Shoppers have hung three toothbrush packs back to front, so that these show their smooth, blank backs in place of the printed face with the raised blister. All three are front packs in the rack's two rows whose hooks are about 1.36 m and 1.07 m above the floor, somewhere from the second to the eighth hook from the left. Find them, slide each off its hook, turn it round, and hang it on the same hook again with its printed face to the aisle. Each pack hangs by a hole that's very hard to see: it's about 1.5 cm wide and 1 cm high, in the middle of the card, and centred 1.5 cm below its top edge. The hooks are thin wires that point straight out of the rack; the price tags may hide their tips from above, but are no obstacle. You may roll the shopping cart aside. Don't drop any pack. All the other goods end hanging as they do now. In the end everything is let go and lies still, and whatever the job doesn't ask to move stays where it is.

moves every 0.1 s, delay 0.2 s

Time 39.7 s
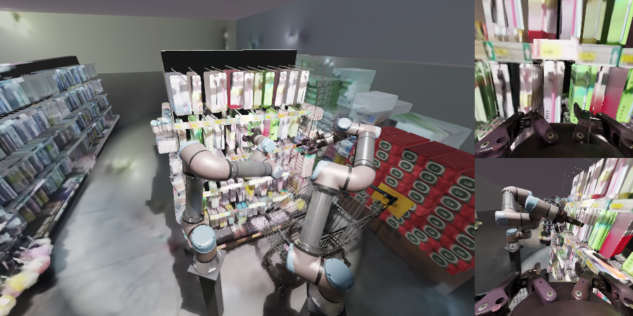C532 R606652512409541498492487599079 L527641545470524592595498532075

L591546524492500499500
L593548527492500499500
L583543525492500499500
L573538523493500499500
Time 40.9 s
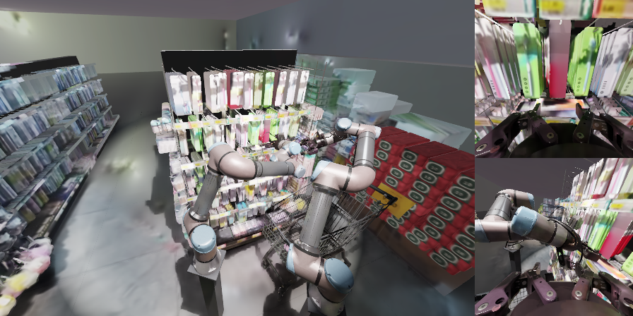C532 R606652512409541498492487599079 L568661554470536588595500532078

hold
hold
hold
L498497504502500501485
L497494508504500502485
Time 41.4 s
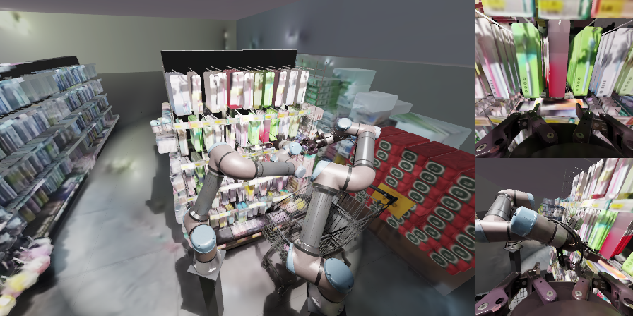C532 R606652512409541498492487599079 L569662554470536588595500532078

L493487521511500504485
L490480532516500506490
L487480540517500506493
L484482543515499505500
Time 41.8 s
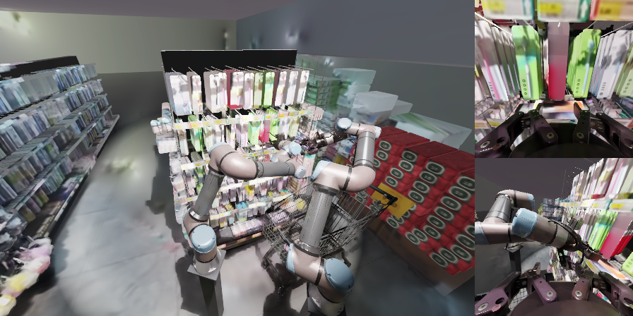C532 R606652512409541498492487599079 L568660557470531590595500531063

L482488543510499504500
L482493543506499502500
L484496537503499501500
L487499532
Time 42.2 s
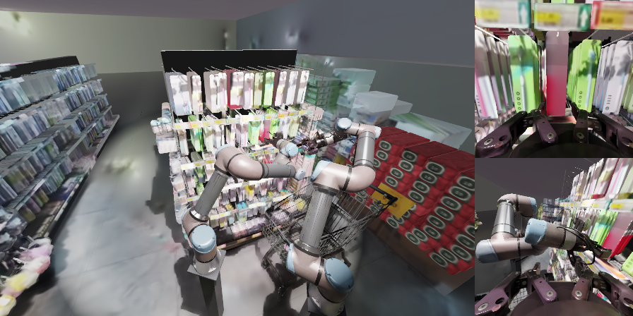C532 R606652512409541498492487599079 L565655567469519593595500531063

L491500523
L494500515
L496500509500500500460
L498500506500500500460
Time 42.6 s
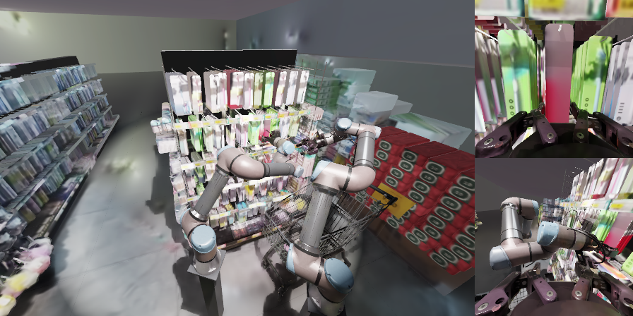C532 R606652512409541498492487599079 L562655574469518593595500532063

L498500504500500500460
L499500502
L499500501500500500460
L500500500500500500460
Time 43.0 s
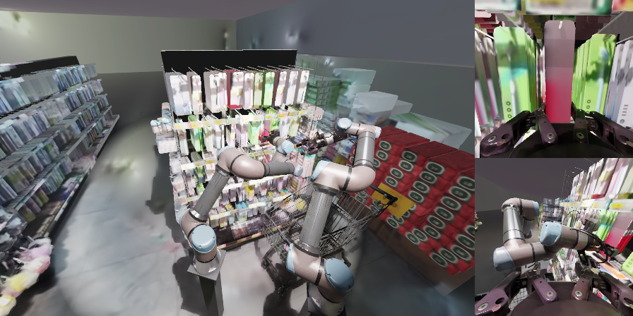C532 R606652512409541498492487599079 L562655575469518593595500532055

L500500499500500500460
hold
L500496500
L500492500
L501492498
L502492495
L503493490
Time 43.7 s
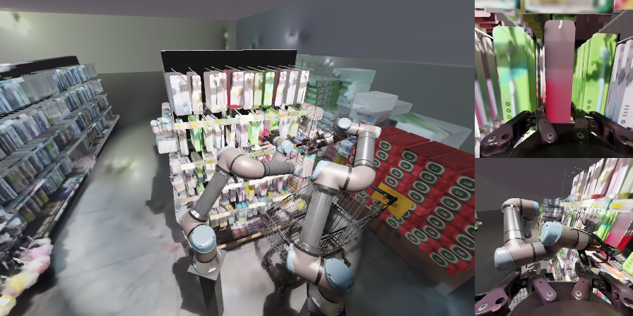C532 R606652512409541498492487599079 L562655576469518593595500532055

L505495486
L507497477
L510498468
L515498456500501500490
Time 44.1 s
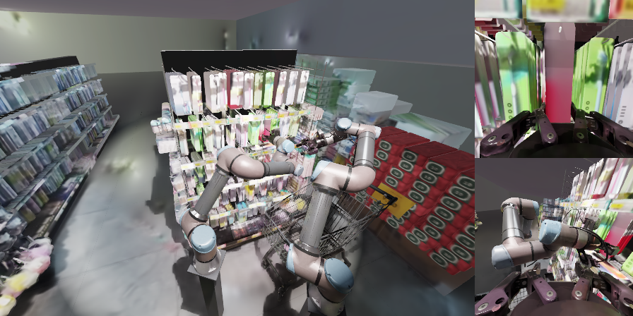C532 R606652512409541498492487599079 L563653573469518593595500532055

L519499446500502500490
L522501444501510502490
L525504445501518503490
L528507449502531504490
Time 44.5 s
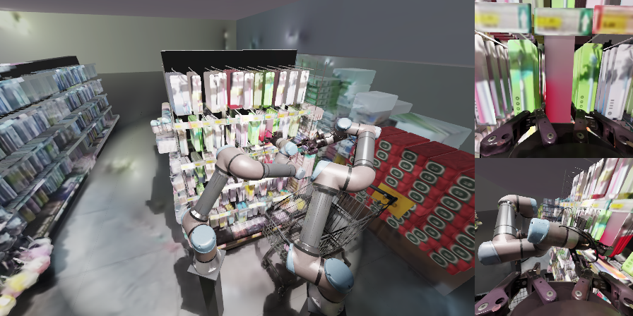C532 R606652512409541498492487599079 L566653565469518593595500531055

L530511452503542505490
L533513454504550506490
L534513454506556506490
L535512453508559506490
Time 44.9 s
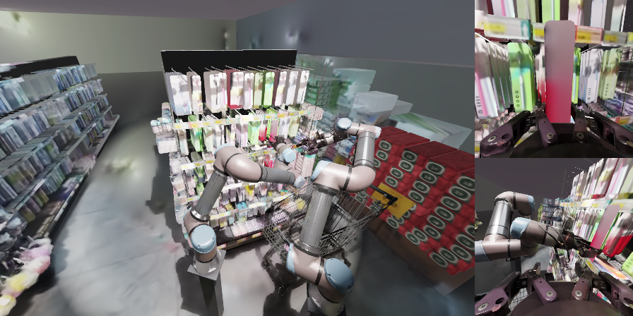C532 R606652512409541498492487599079 L573657551495517598600503504055

L534512452509560506490
R499497500501499501500 L534513450509561505490
R498495500502499501500 L534513449509561504490
R496490501504497503500 L533514448510561503490
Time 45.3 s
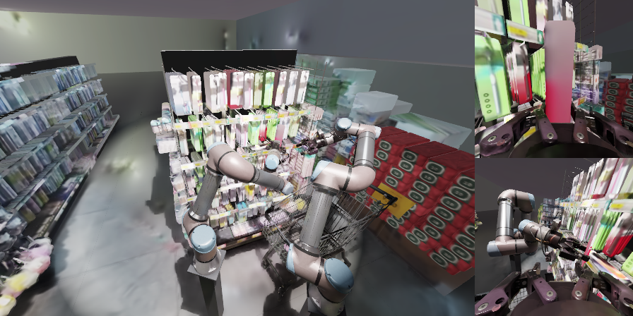C532 R606652512409540498492487599079 L581660542536514592592508463055

R495487502506497504500 L532515447510561502490
R495487502506496504500 L531517448510561501490
R495488502506497504500 L530518448509560500490
R496492501504498502500 L525514455508552499490
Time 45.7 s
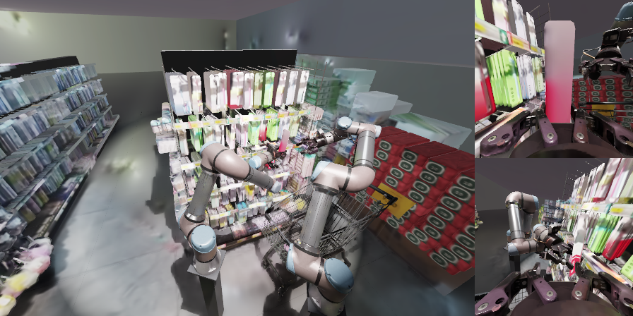C532 R605649512408538498491483598079 L591664529580509559557516419055

R497495501503498502500 L520513462506544499490
R498497501 L512509474505531499490
L507506484503520499490
L503503491502511499490
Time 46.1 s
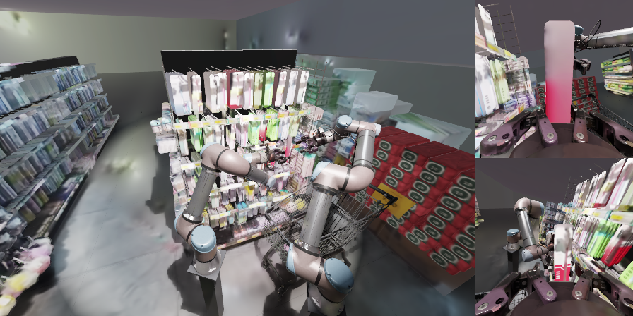C532 R604647513407537498489479597079 L597668519598506521519521404055

L501502496501505500490
L501501498
hold
hold
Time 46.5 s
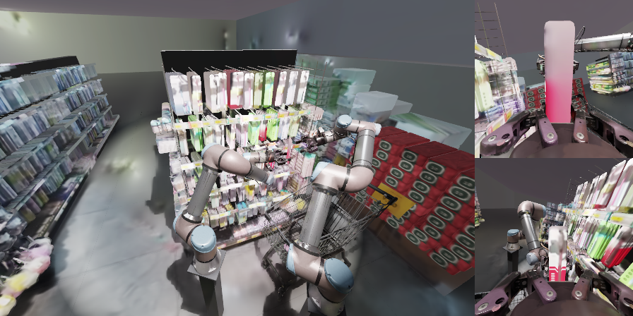C532 R604647513407536497489478597079 L598668517599505512511522403055

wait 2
R499501500
R497501500
R492502500500500502500
R487503499500500504500
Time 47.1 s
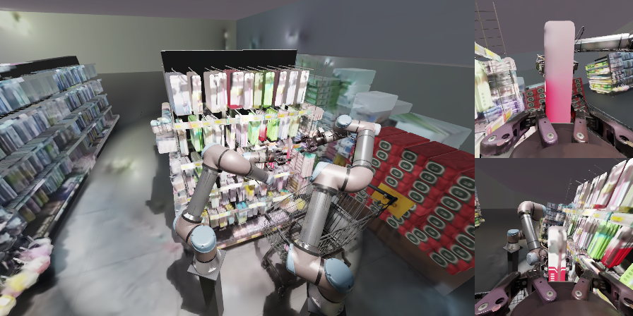C532 R604647513407536497489478597079 L598669517599505512510522403055

R479504498500500504500
R472507498501500504500
R466509498
R462511498
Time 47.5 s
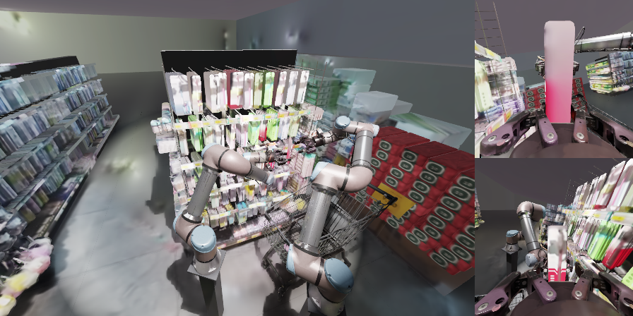C532 R600649513406534497489478597079 L598669517599505512511522403055

R468509498
R475507498
R484504498
R491502499
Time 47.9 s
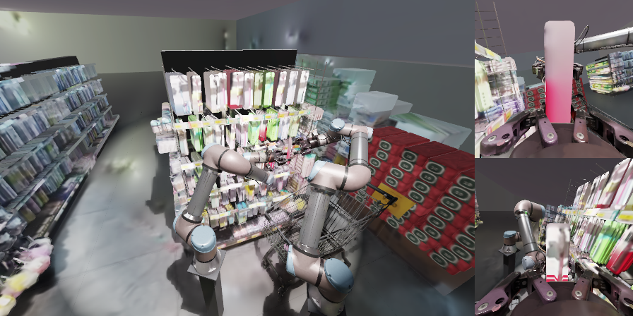C532 R593651513405532497490477597079 L598669517599505512511522403055

R495501499500500499460
R496500499500500499460
R497499499500500500460
R498499499
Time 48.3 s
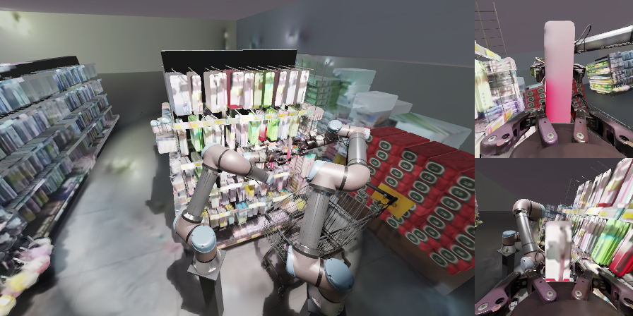C532 R590652513405532497490477597079 L598668517599505512510522403055

R499499499500500500460
R499499499500500500460
R499499499500500500460
R500499499500500500460
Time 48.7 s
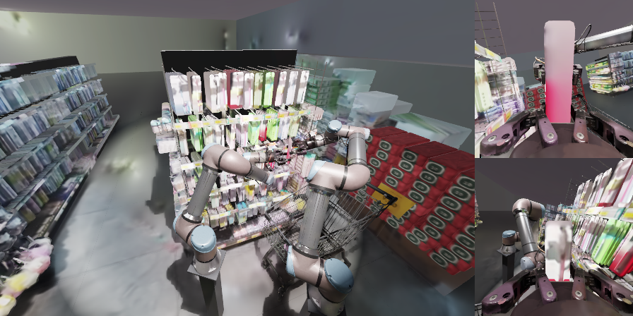C532 R590652513405532497490477597055 L598668517599505512510522403055

hold
hold
L499500500500500500525
L498500500500500500525
L498500500500500500525
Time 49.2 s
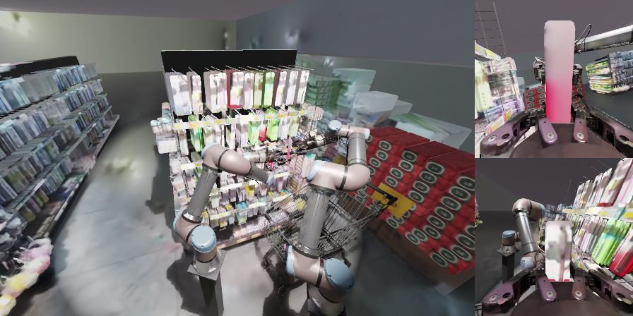C532 R590652513405532497490477597055 L598668517599505512510522403055

L498500500500500500525
L497500500500500500525
L496500499500500500509
L487499498
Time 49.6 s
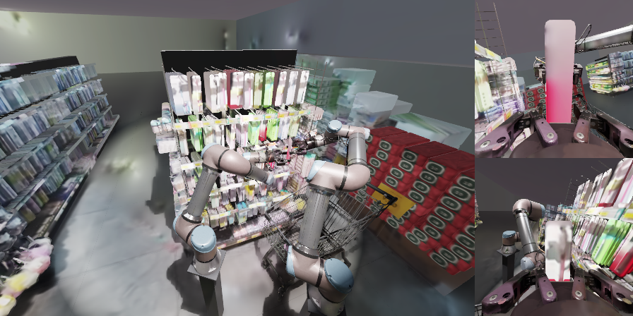C532 R590652512405532497490478597055 L597668517599505512510522403075

L478499497
R497498506499505500490 L470501495
R494496511498510501490 L464503493
R488492523496521502490 L457509488499499502500
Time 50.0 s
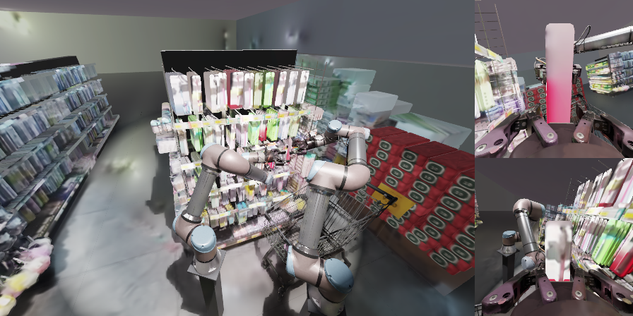C532 R590652512405532497490477597055 L594668516599505512510522403080

R482488533495530503490 L452514484499499504500
R480486537495535504490 L452517482499499505500
R479485537495535504490 L454519481499498505500
R482486527497528505490 L466515486499499504500
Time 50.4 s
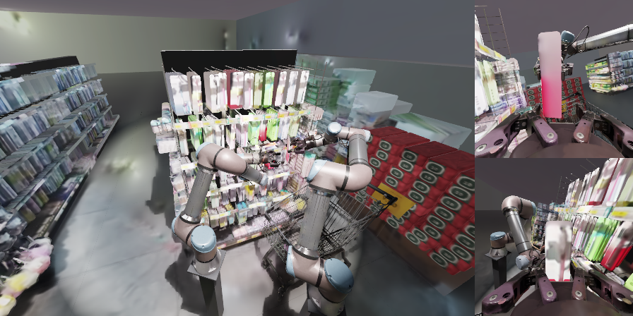C532 R587650519406532514508481598055 L583671513599507512511522403080

R483486524497526505490 L476511490500499503500
R484487522497524505490 L485507494
R486488518498520505490 L491504496
R485489519498521505490 L495502498
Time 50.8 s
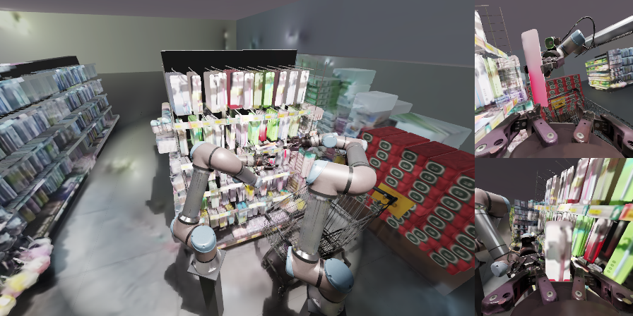C532 R584648526411531532528483594055 L576674510599510513511522403080

R487490516498518504490 L498501499
R485489519498522505490
R482487526498528505490
R484490524498525505490
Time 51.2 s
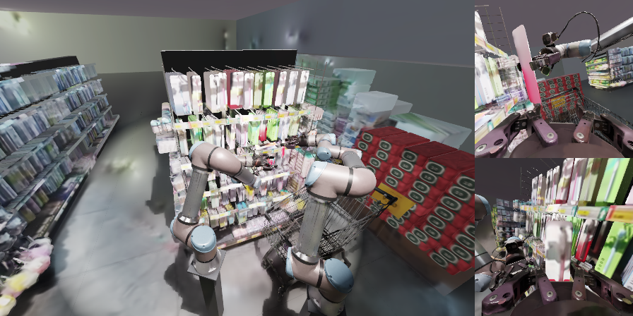C532 R581645531417529547545486588055 L574674510598511513511522403080

R481488532498532507490
R477484541498541509490
R473480550499548511490
R472479555500550512490
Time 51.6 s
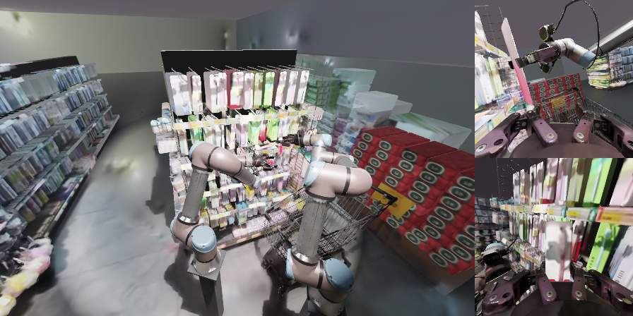C532 R577643537429528564564489576055 L574674510598511513511522403080

R472478557501548512490
R474480557502537510490
R476486556502526507490
R478491554501515505490
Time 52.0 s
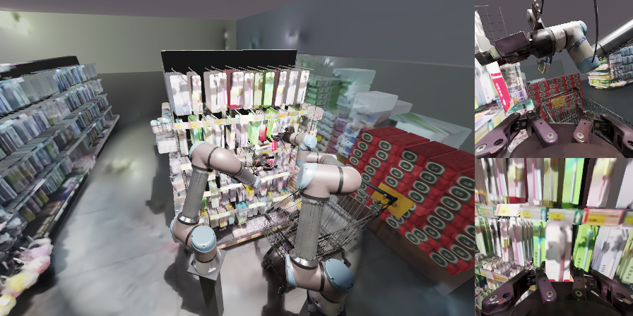C532 R571639551458524588590496544055 L574674510598511513511522403080

R479496553501508503490
R482499544500504501490
R486501535
R490502523
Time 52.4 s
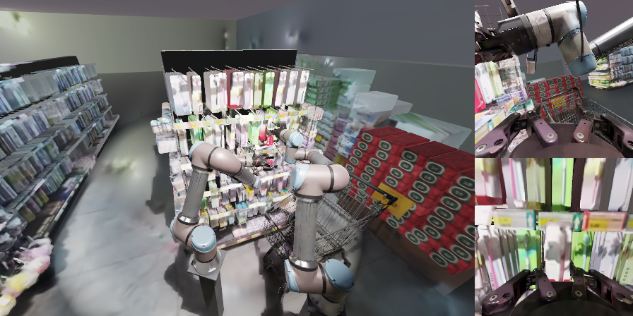C532 R566636564469521593595499532055 L574675510598511514511522403080

R494502514
R496502508
R497502505
R498502502
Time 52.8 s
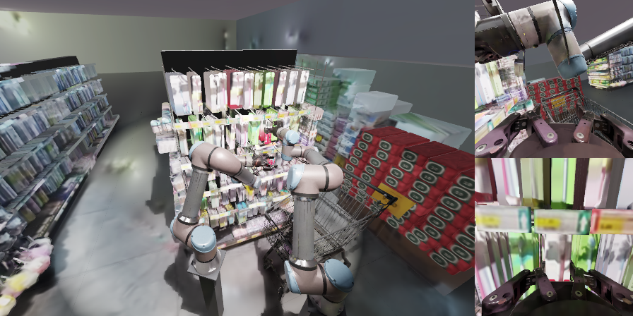C532 R564636569470522593595499532055 L574675510598511513511522403080

hold
hold
hold
hold
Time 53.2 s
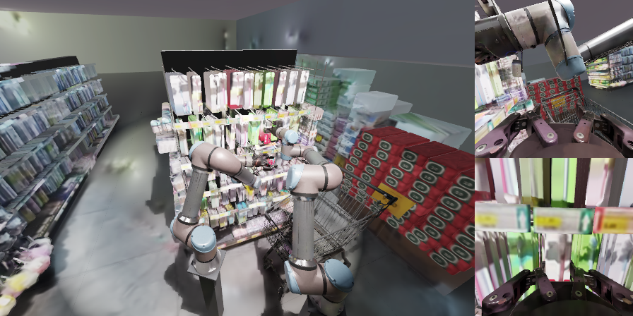C532 R564637570469522593595499532055 L574674510598511513511522403080

hold
R500499500
R500498501
R499497502
R499497503
R499497504
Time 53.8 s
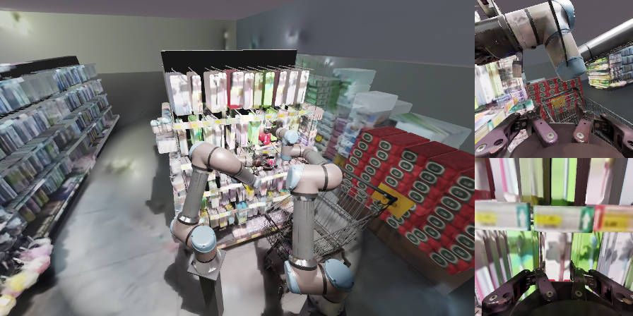C532 R564637570469522593595499532055 L574674510598511513511522403080

R499498504
R499499505
R499499505
R498500505
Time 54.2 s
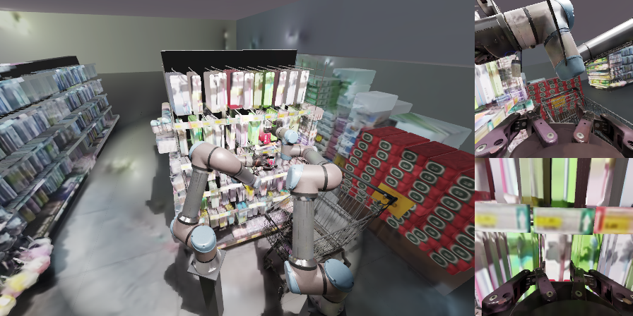C532 R563636571469522593595499532055 L574674510598511513511522403080

R498500504
R498500504
R499500504
R499500505
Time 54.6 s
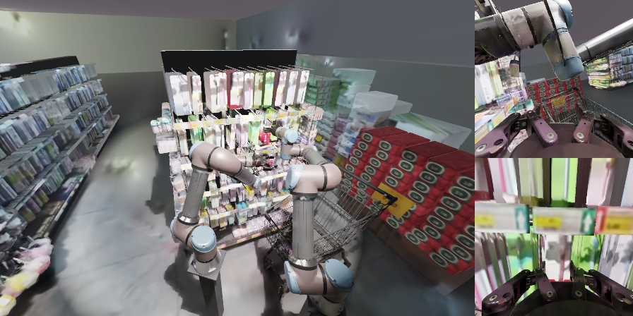C532 R563636571469522593595499532055 L574674510598511513511522403080

R499500505
R499500505
R498500505
R498500505
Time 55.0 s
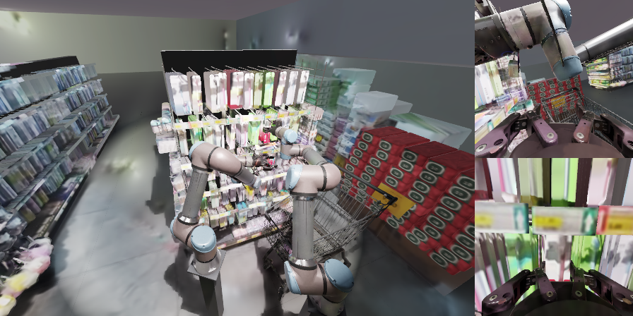C532 R563636572469522593595499532055 L574674510598511513511522403080

R498500505
R499499505
R499499505
R499499505
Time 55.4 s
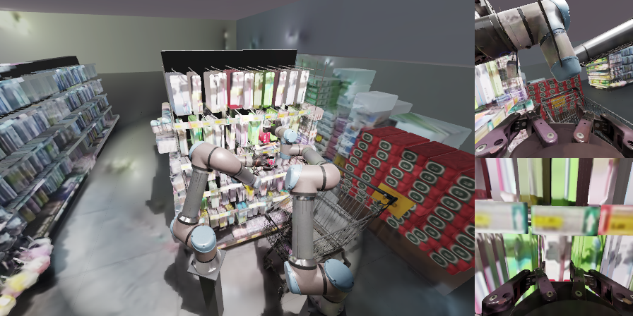C532 R562636573469522593595499532055 L574674510598511513511522403080

R499500505
R498500505
R498500505
R499500504
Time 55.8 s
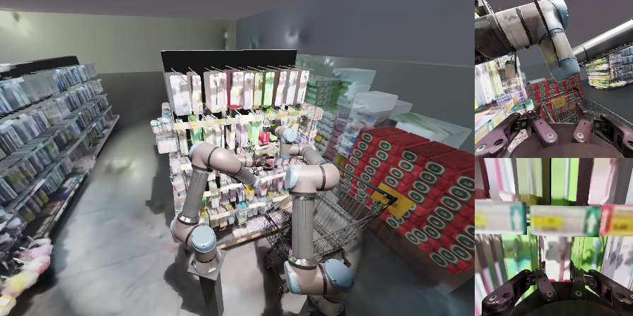C532 R562636574469522593595499532055 L574674510598511513511522403080

R499500503
hold
hold
hold
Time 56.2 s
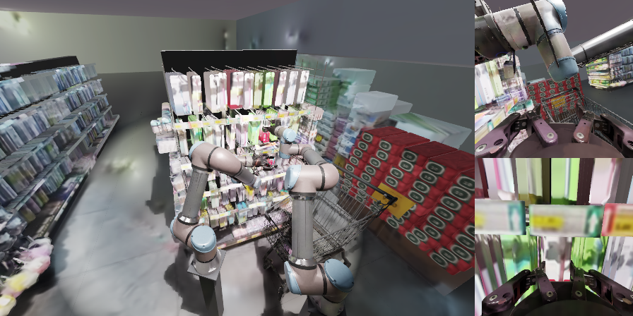C532 R562636575469522593595499532055 L574674510598511513511522403080

hold
hold
hold
hold
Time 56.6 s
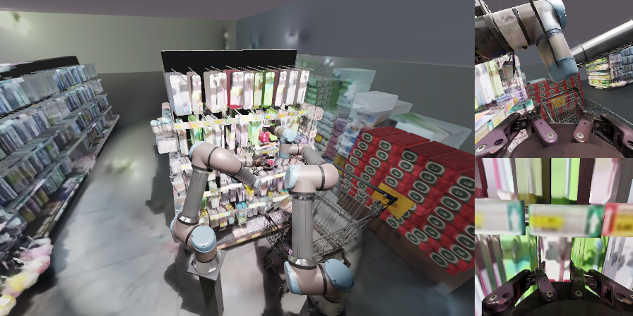C532 R562636575469522593595499532055 L574674510598511513511522403080

R500501501
R499502502
R499503503500500500514
R499503504500500500506
R499503503500500500506
R499502502500500500506
R501501496500500500506
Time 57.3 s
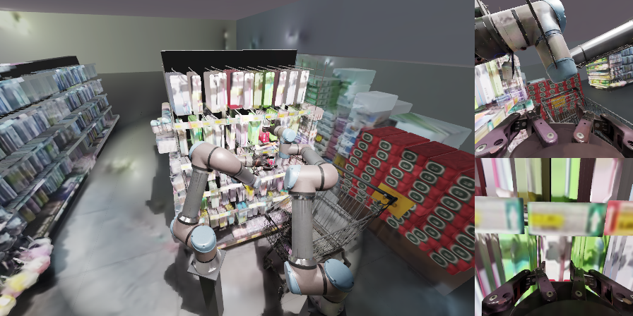C532 R562637576469522593595499532055 L574674510598511514511522403080

R503501491500500500495
R510500472
R516498454
R523498438
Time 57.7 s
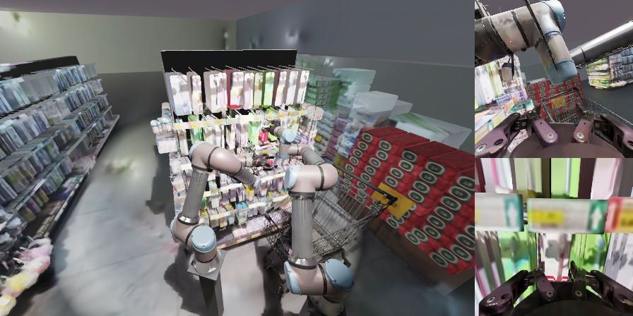C532 R562638575469522593595499532061 L574674510598511514511522403080

R526499427
R525499430500500500527
R523499435500500500527
R517499453500500500527
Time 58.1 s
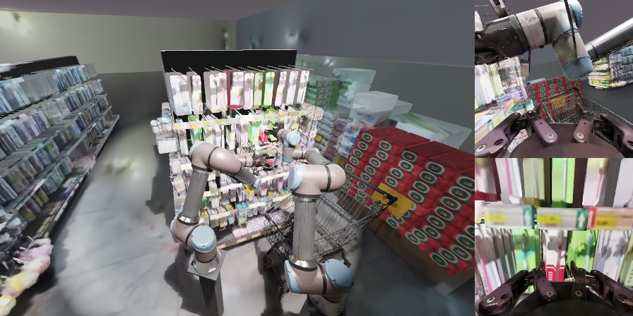C532 R566638563469522593595499532061 L574674510598511514511522403080

R511499468500500500527
R507499481500500500518
R504499490
R503499494
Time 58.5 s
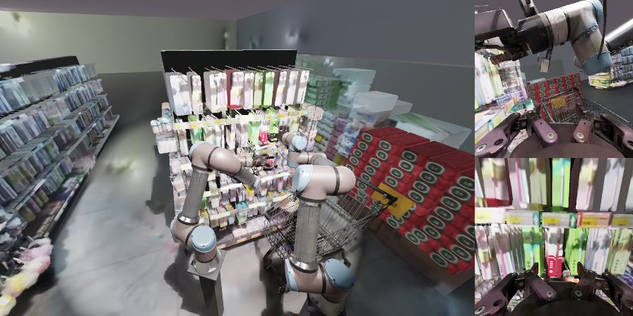C532 R570638550469522593595499532087 L574674510598511514511522403080

R502499497
R501499498
hold
hold
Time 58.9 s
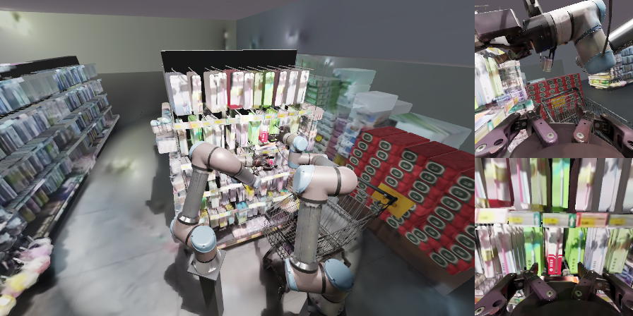C532 R571637549469522593595499532087 L574674510598511514511522403080

hold
hold
hold
hold
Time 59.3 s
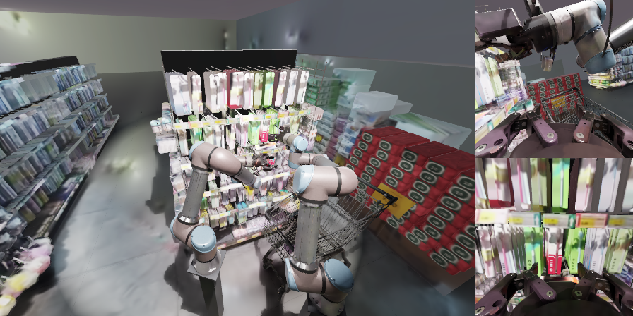C532 R571637548469522593595499532087 L574674510598511514511522403080

hold
hold
hold
hold
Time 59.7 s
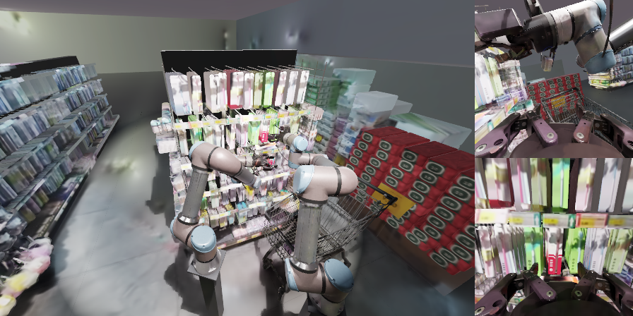C532 R571637548469522593595499532087 L574674510598511514511522403080

hold
hold
hold
hold
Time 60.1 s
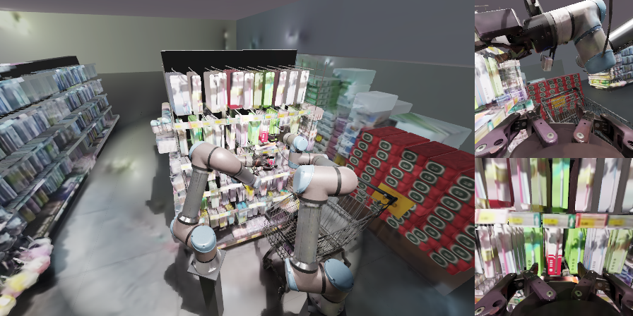C532 R571637549469522593595499532087 L574674510598511514511522403080

done
